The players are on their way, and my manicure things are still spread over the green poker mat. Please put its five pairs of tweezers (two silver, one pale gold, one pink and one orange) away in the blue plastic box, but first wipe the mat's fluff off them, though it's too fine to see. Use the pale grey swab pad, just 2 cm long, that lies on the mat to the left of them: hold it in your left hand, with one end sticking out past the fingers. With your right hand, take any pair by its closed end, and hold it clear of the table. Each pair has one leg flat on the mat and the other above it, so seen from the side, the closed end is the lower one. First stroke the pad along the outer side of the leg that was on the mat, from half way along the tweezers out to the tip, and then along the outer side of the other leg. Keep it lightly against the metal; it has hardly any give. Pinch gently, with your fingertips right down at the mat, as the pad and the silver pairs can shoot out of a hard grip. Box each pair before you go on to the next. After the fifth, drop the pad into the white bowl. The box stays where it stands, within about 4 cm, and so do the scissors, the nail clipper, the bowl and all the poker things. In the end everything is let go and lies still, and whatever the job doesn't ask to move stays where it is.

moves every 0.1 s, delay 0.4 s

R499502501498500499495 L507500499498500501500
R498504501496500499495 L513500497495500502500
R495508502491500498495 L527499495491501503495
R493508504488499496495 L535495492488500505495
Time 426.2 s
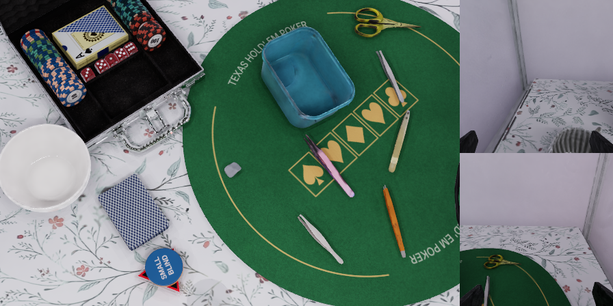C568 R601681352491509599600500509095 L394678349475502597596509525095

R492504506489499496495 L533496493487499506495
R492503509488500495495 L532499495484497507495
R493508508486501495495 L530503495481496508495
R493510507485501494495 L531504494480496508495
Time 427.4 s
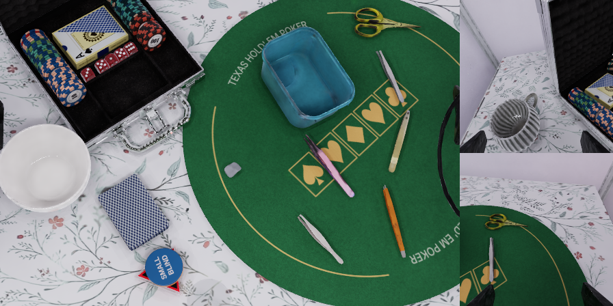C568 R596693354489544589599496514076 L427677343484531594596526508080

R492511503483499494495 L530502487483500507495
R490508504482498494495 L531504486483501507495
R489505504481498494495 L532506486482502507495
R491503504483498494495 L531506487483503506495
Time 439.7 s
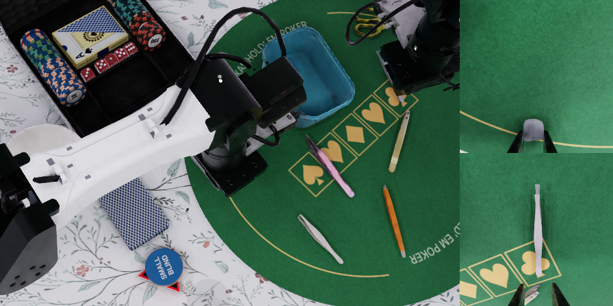C568 R575711361500600500594500535024 L509717329505600504560500420017

L502499501
L501502500
L501502501
L501502501
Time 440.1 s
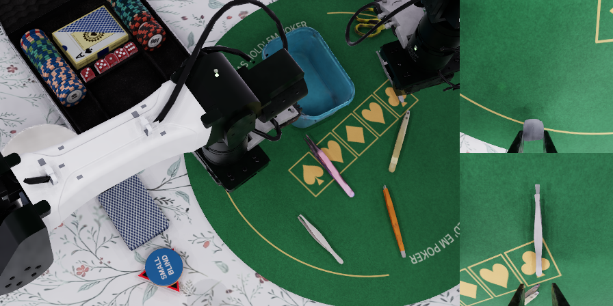C568 R575711361500600500594500535024 L510713330507600506560500420017

L501502501
L501502500
L501502500
L501502500
L500502500
L500502500
R500505499 L499499500
R501511499 L499496499
R501514499 L497489498501502499500
R500513501 L496483497502504498500
R499510503 L493480495504509495500
R499508503 L492479495507513491500
R499506503 L493482495511517488500
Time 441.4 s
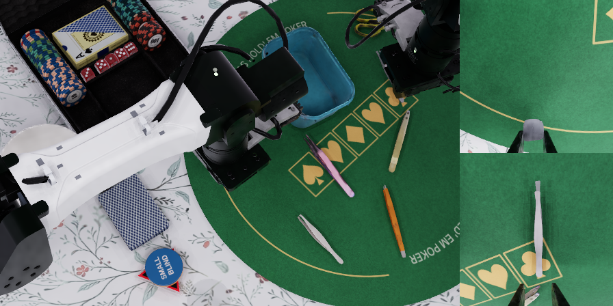C568 R575713360500600499594500535024 L510712330508600506560500420017

R500505503 L499484498513520485500
R500505503 L506487501516521483500
R500504502 L510490500516522483500
R500504501 L513493498517522484500
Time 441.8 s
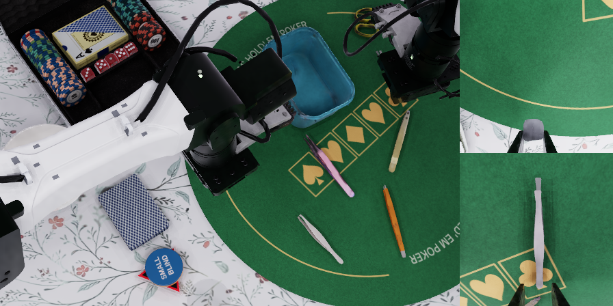C568 R575716360500600499594500535024 L506708327510599507555501416017

R500503501 L517492495518522485500
R500502501 L519491493519521485500
R499502501 L521490489520521486500
R499502501500500500495 L520489488521521486500
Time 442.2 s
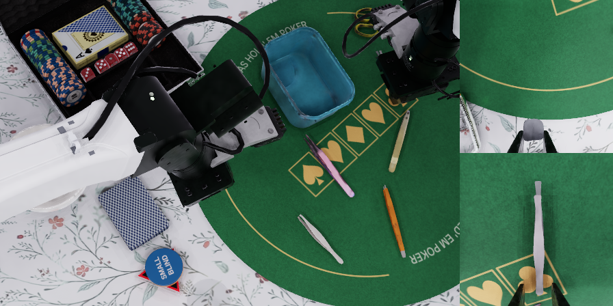C568 R575717360500600499594500535024 L504703325522596515541505409017

R500502501500500500495 L519489490522520486500
R500502501500500500495 L517488492523519487500
R500502500500500500495 L517487493524517487500
R500502500500500500495 L517487492525516488500
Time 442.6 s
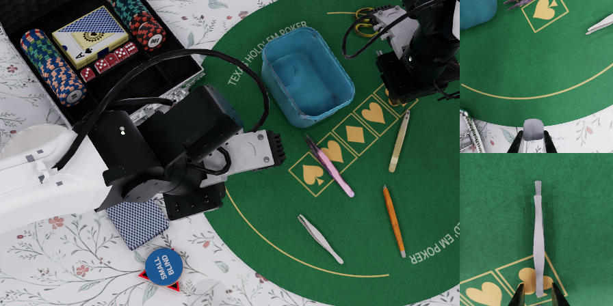C568 R575718360500600500594500535023 L506701321539589524522516404017

R500502500500500500495 L517487492525516488500
R500501500500500500495 L516486492526515488500
R500501499500500500495 L515485493527514488500
R500501499500500500495 L514484493528512488500
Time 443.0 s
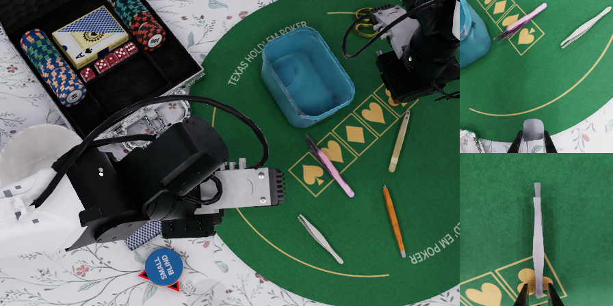C568 R575718361500600500594500535016 L509699316552580530506532405017

R500501499500500500495 L514483492528512488500
R500500499499500500495 L514481492529511488500
R501498499499500500495 L513481492529510488500
R501496499499500500495 L512480492530508488500
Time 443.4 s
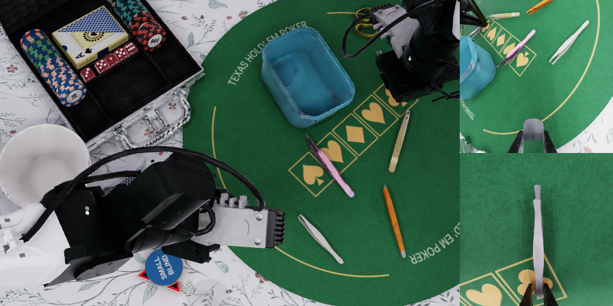C568 R575718361500600500594500535009 L512698312563570535496547412017

R500493498499500500508 L511479491530507488500
R500486499500498500500 L510480491530506489500
R500479500500496500500 L509482491530505489500
R500470500500489500500 L508486491530504490500
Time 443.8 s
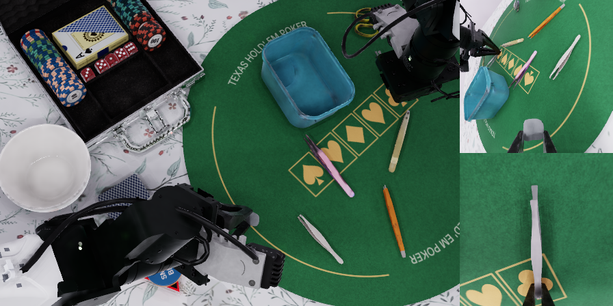C568 R575718361500600500594500535006 L516696308573554541489569428017

R500461500501483501500 L506492491530503491500
R499454502502477501500 L505496490529502493500
R499450502503473502500 L504496490529501493500
R498445502503471502500 L503493490529500492500
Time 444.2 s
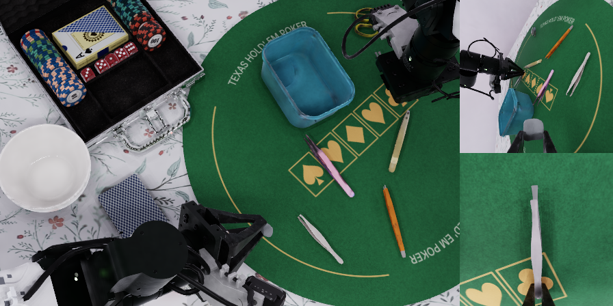C568 R575717360500600499593500536006 L520689303582535545490586450017

R498443501504470503500 L502492490528499492500
R495445495504469503500 L499495493523498493500
R492448489504469503500 L496496495518497494500
R487452481505469503500 L494498499512497496500
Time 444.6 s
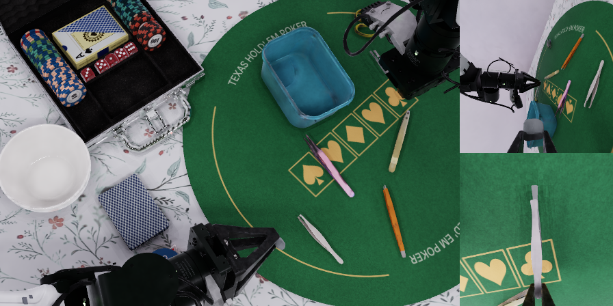C568 R575713360500600497586501551006 L523687300586521547492596472017

R482455478506470503500 L493502501507497497500
R476459473506469503500 L493507501504497499500
R472465469505468503500 L493511501502497500500
R473469470504468503500 L493513501501497501500
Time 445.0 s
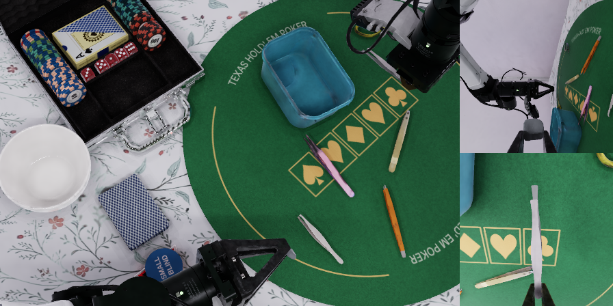C568 R574705360499600496566504575006 L526684296588503548498600496017

R475471471504469503500 L493515501
R476470473505470504500 L494514501
R475470471505470504500 L496508501
R475470471505470504500
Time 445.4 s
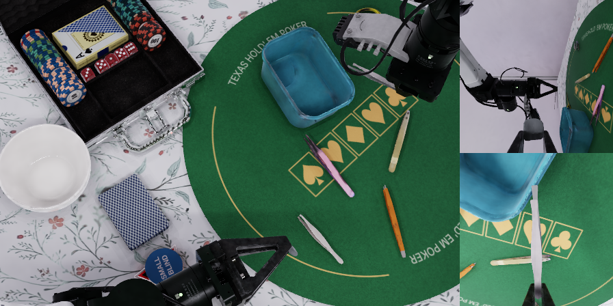C568 R569699354498600498546503589006 L525681296587499549501600500017

R474470471506469504500 L500496500
R475471471505469504500 L500497499
R476472470505470504500
R476472471505470504500
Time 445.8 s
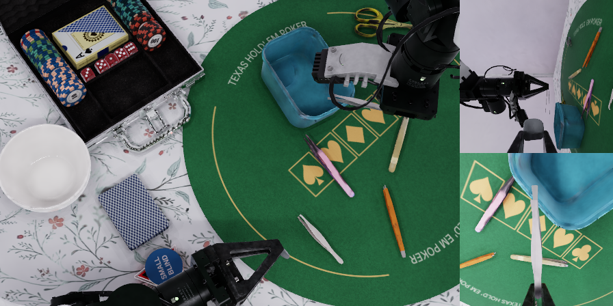C568 R562695345497600497516503599006 L524686297586501551499600500017

R477473469505470504500
R477473468505470504500
R477473467504470504500
R478473468504470504500
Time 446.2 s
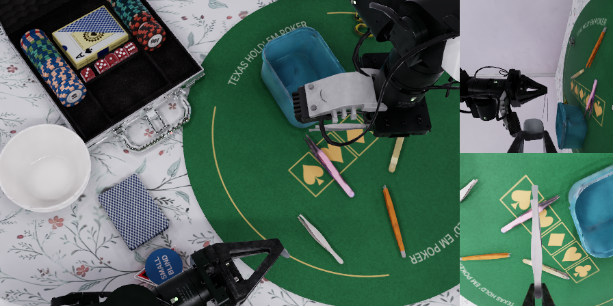C568 R555692338496600498490501600006 L524685297586499551500600501017

R480475469504472504500
R487478474503478503500
R490479476502481502500
R491480478502482502500
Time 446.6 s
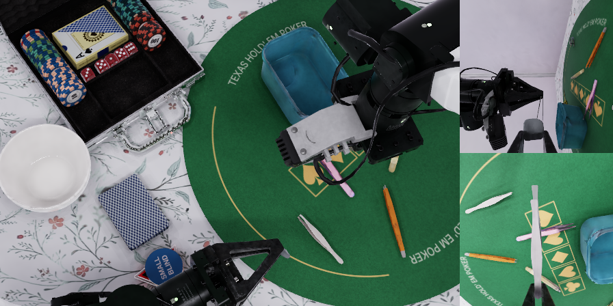C568 R547688329494600500460498591006 L524685296586499551500600501017

R491480479502483502500
R493480480502485503500
R495480482503486503500
R497481483503486503500
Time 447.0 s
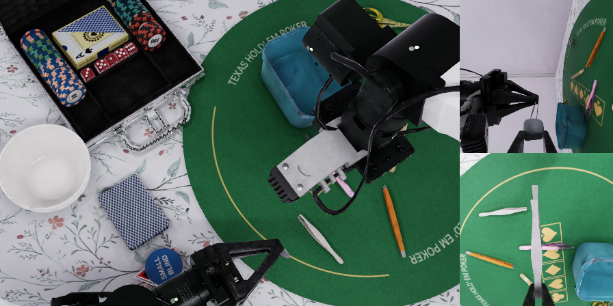C568 R542686324493600501442495582006 L524685296586499551500600501017

R496483483503485503500
R496484483502485503500
R496484485502486503500
R497484486502487503500
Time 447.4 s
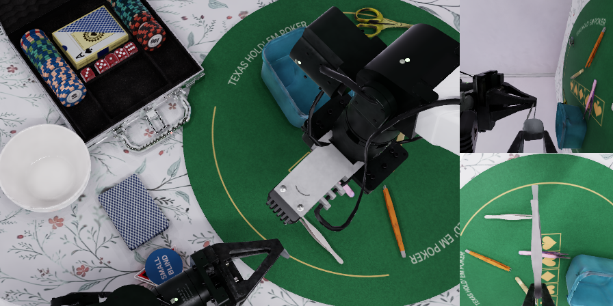C568 R539685320493600500431495572006 L524685296586500551500600501017

R498484488502491503500
R499484489502494503500
R500484491502496503500
R500484491502497503500
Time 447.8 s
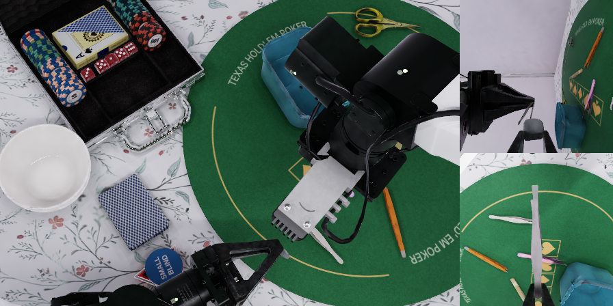C568 R538684317493600500423494564006 L524686296586500551499600501017

R500485491502497503500
R500485492502498503500
R500486493501498503500
R500491495
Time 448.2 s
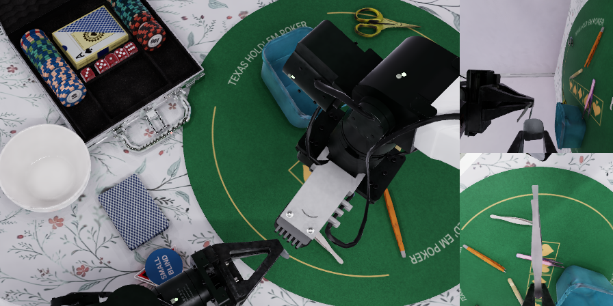C568 R538684317493600500420494559006 L524686296586500551499600501017

R501498497
hold
hold
hold
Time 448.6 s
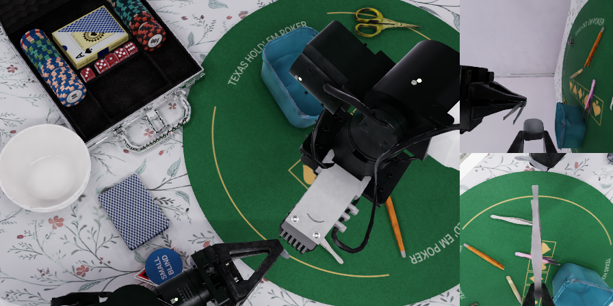C568 R537681315490599502419490557006 L524686296586500551499600501017

hold
hold
R492502493500497499500
R485504485499494499500
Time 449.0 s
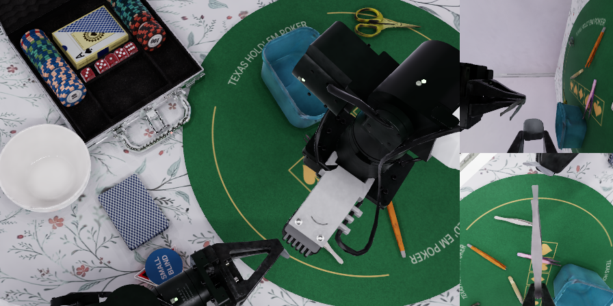C568 R538680314489599501418491557006 L524685296586500551500600501017

R479504477499490499500
R476504473499488499500
R478505474499489499500
R480505475499490498500
R485506482499493498500
R490507488499495498500
R495507496
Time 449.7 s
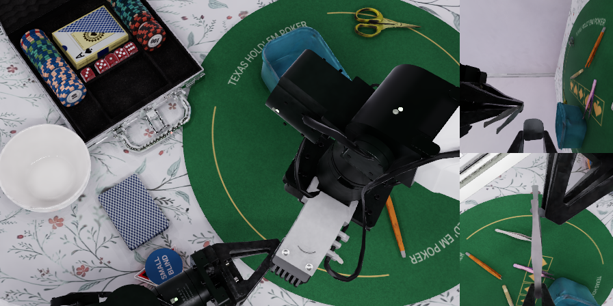C568 R533680308489599500413491549006 L524685296586500551500600501017

R497506500
R498506502499500498500
R499506503499501498500
R501507507499502498500
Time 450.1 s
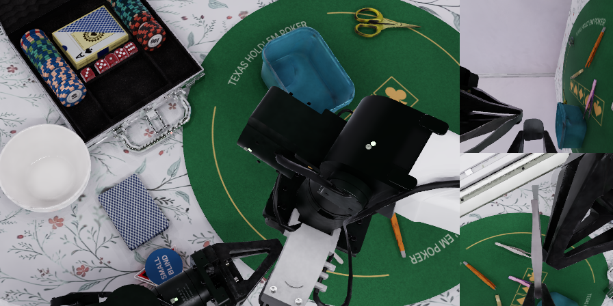C568 R527681300491600498408492539006 L524685296586500551500600501017

R503506510500504498500
R505505514500505499500
R506505516500506498500
R509506520499507498500
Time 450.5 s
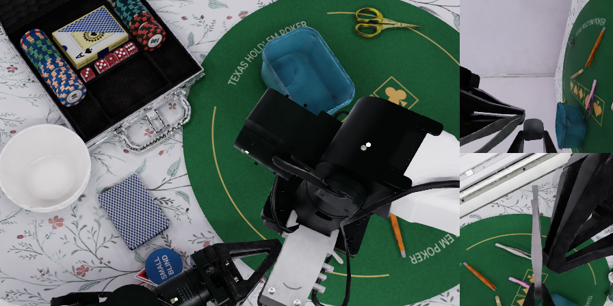C568 R527682299492600497408493539006 L524685296586500551500600501017

R510507521499508498500
R511506520500508498500
R511506520500508498500
R511506519500507498500 L500498500
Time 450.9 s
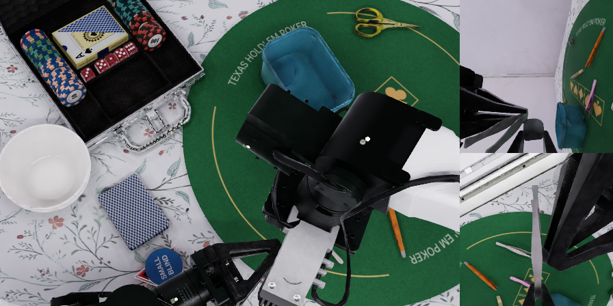C568 R528683301492600497409494541006 L524685296586500551500600501017

R512507519500507498500 L500498500
R512507519500507498500
R512507518500507498500 L500498500
R509507514500506498500 L501498500
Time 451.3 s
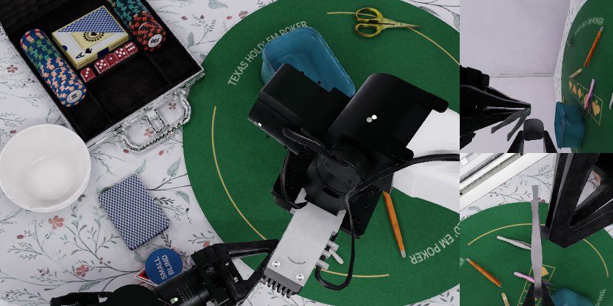C568 R531684306493600496412496546006 L524686297586501551499600501017

R509506513500505498500 L500498500
R509506512500505498500 L500498500
R510506513500505498500 L500498500
R509506512500505498500
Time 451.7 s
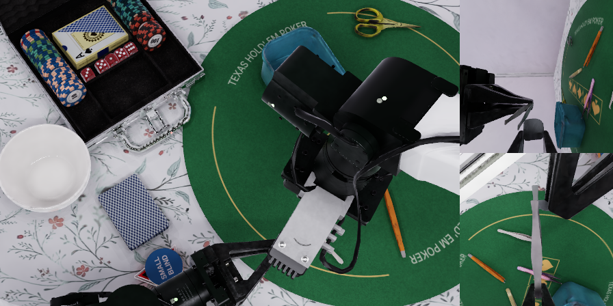C568 R534684309493600496414496551006 L524686297586501551499600501017

R508507507499503498500
R508508503499502497500
R508508500499502497500
R508508500499502497500
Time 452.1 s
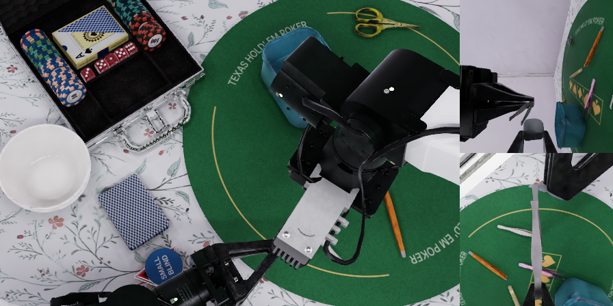C568 R536685312493600496416496554006 L524686297586500551499600501017

R508508500499502497500
R507507501499502498500
R507506502
R506506502
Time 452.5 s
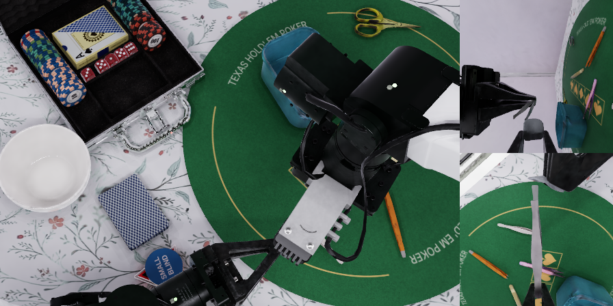C568 R536685312493600496417497555006 L524685297586500551500600501017

R505504503
R503502503
R502502502
R501502502
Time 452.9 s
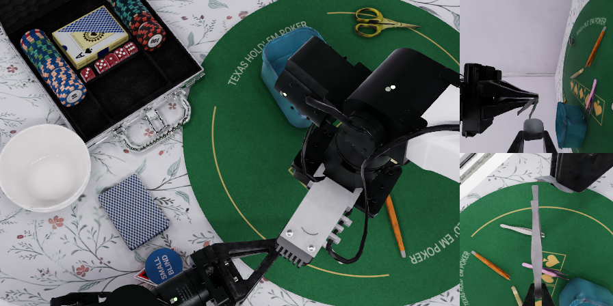C568 R537686311495600495417498555006 L524685297586500551500600501017

hold
hold
hold
hold
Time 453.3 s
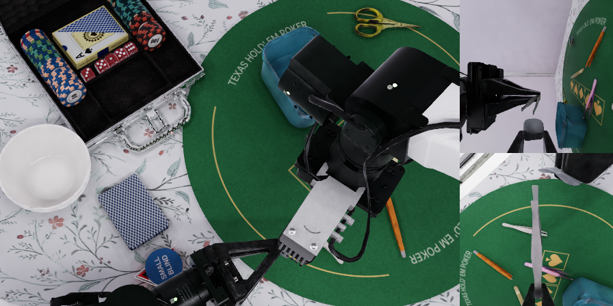C568 R538686312495600494417499556006 L524685297586500551500600501017

hold
R505512500497501496500
R510523500494503493500
R501524492494498493500
R491520483495494494500
R479506477498490498500
R473498475500488501500
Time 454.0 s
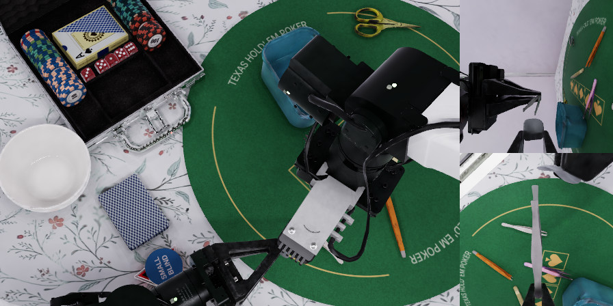C568 R539687312496600494418500557006 L524685297586500551500600501017

R476496478501489501500
R479494485501492502500
R481493489501494503500
R481492492502495503500
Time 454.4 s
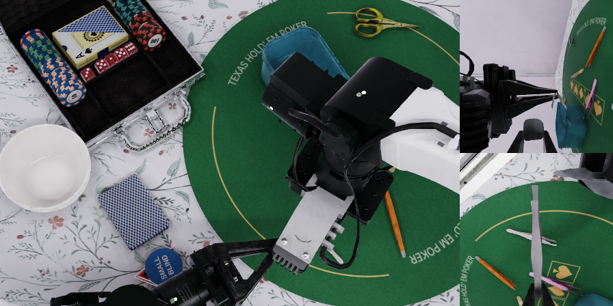C568 R537693309502599490415507553006 L524685297586500551500600501017

R481492493502495503500
R481492493502495503500
R484494495501496502500
R486494495501497502500
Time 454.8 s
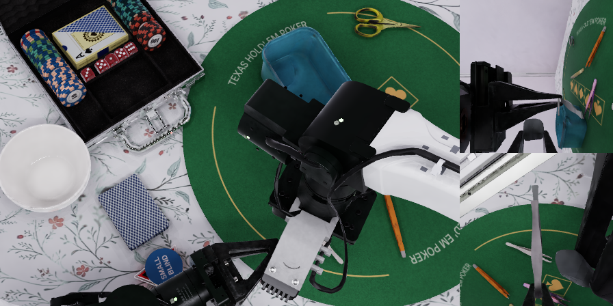C568 R534693304503599490412507546006 L524685297586500551500600501017

R488493494501497502500
R490492494501497503500
R490490494502497503500
R491490496502498503500
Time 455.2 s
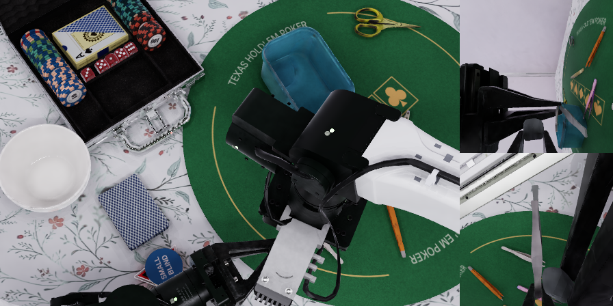C568 R530692302502600491410505542006 L524685297586500551500600501017

R492490496502498503500
R492490497502498503500
R492490497502498503500
R492490497502498503500
